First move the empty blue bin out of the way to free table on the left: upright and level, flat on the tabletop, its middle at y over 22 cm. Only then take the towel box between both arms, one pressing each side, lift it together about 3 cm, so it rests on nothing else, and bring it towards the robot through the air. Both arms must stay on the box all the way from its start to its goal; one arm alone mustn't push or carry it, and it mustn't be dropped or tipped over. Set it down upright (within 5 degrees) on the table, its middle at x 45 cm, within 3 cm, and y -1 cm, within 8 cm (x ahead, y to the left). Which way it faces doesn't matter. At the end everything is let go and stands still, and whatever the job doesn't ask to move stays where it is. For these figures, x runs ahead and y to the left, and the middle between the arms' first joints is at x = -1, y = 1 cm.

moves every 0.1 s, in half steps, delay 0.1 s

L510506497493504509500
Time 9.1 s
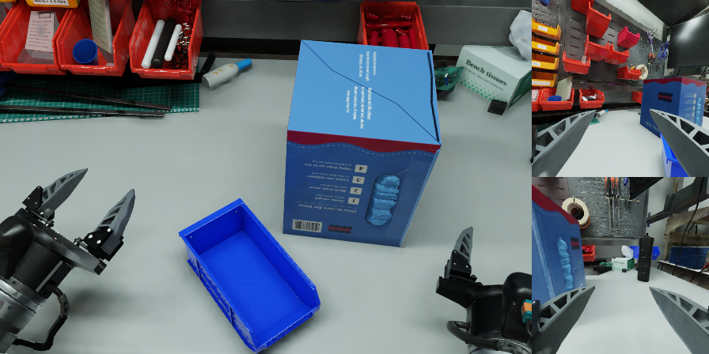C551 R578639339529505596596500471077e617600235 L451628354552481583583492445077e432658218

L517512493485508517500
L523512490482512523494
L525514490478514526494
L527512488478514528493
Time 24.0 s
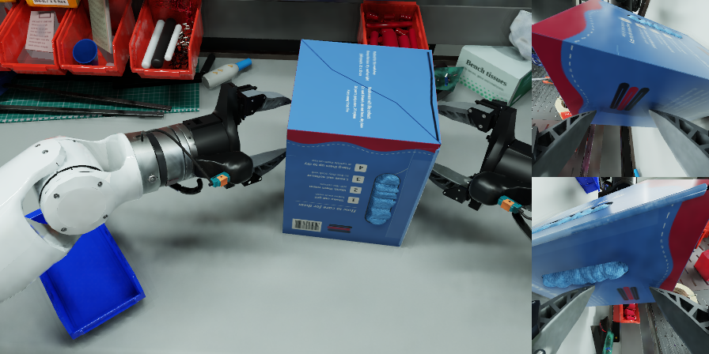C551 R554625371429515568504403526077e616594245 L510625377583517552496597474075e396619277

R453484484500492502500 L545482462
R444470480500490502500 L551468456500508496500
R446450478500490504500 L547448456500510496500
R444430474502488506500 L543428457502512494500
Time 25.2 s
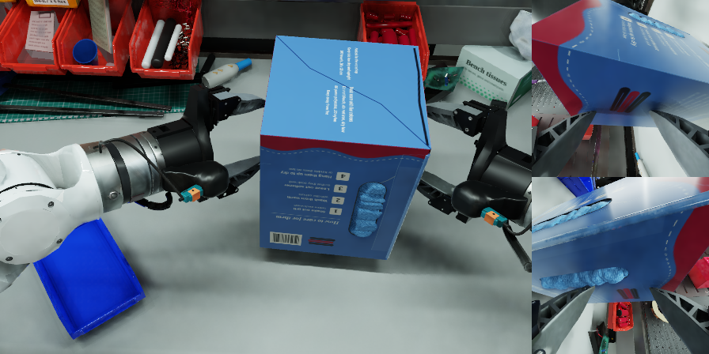C551 R544615359432517571503404527077e618592232 L501615364580519556496596473075e385611265

R406480427502484504500 L504482417504514496500
R406484427502484506500 L506486417504514496500
R401488417502484506500 L501488406502514494500
R414488432502484506500 L512488423502514496500
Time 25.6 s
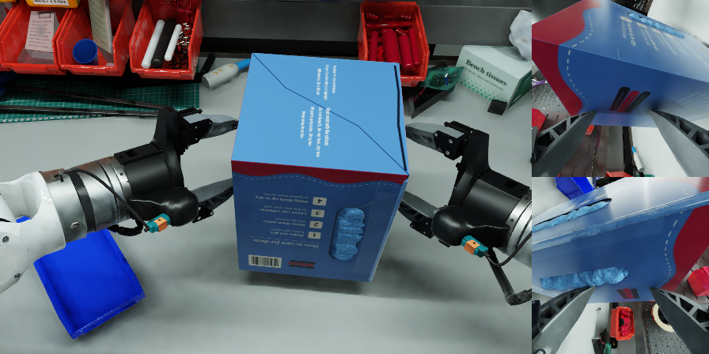C551 R536616350432518571503404527077e618592226 L493615354580519556496596473075e379602254

R426500448502484506500 L525500438502514496500
R430512449502486506500 L527512438502514494500
R434520453500486504500 L532522441500516494500
R441516460502484504500 L538518451502516494500
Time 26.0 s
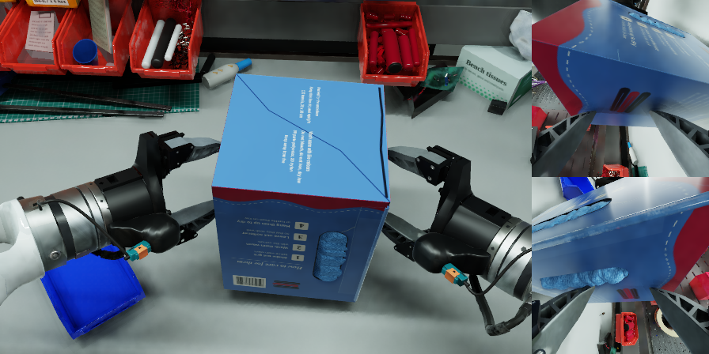C551 R533620345433518572503404527077e618592224 L489620350580519557496596474075e376594248

R441506466502484506500 L541506457502514494500
R441502468502484506500 L541502459500514494500
R458498473502484506500 L528498470502514494500
R472498476502482506500 L513500481501514492500
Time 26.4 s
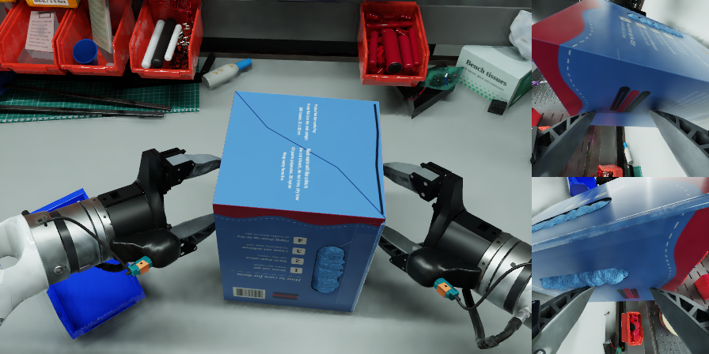C551 R532625345433518572503404526077e618592224 L489625349580520556495596474075e376594248

R490498481502484506500 L495500492500512494500
R511500489500490504500 L478500504500508496500
R535490491 L460488507
R550482496 L447480510
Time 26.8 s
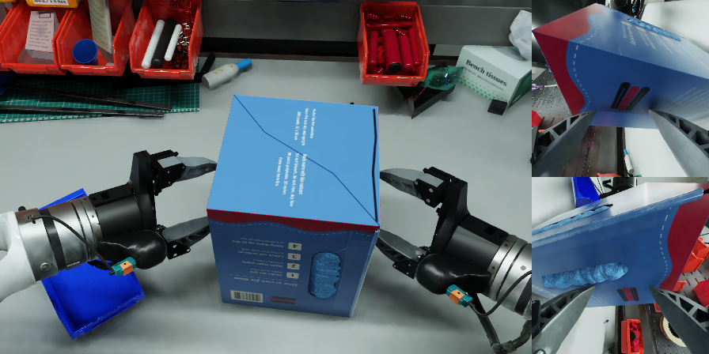C551 R533625342426515566503403526077e618592224 L487624348585516550497597474075e376593247

R546482500 L455484510
R548462498 L453464510
R558442495 L440440509
R544454503 L455456512
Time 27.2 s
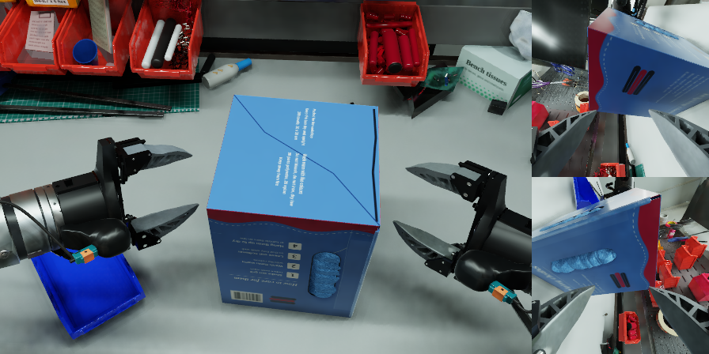C551 R544617341426515565503404526077e618591219 L476617349585516550497596474075e376586244

R518484503 L483486507
hold
hold
hold
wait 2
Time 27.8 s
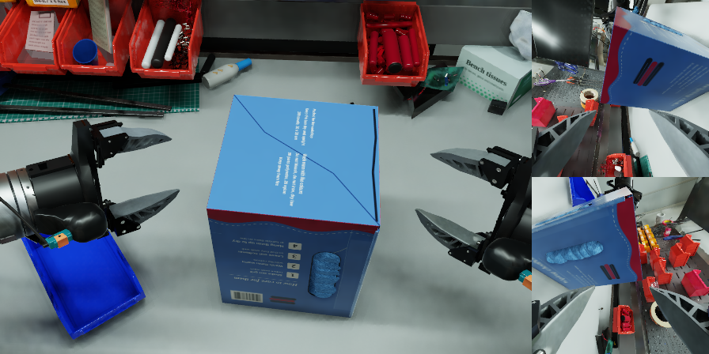C551 R546615341427515566503403526077e618591217 L473615350585516551497597474075e376583242

hold
hold
hold
hold
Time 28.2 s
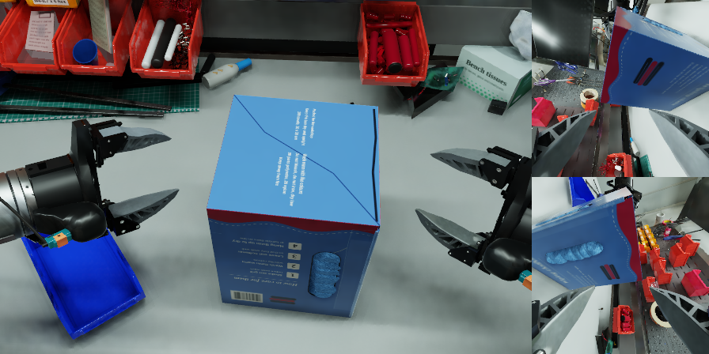C551 R546615341427515566503403526077e618591217 L473615350584517551496597474075e376583242

hold
hold
hold
hold
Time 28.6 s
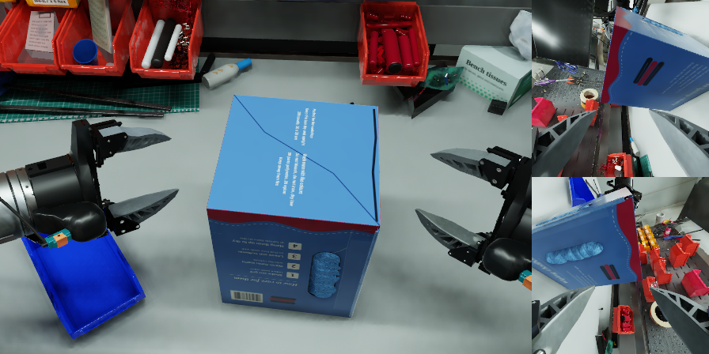C551 R546615341427515566503403526077e618591217 L473615350584517551496597474075e376583242

hold
hold
hold
hold
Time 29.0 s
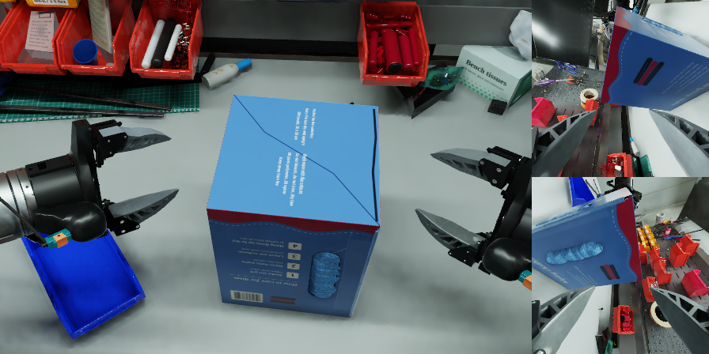C551 R546615341427515566503403526077e618591217 L473615350584517551496597474075e376583242

done
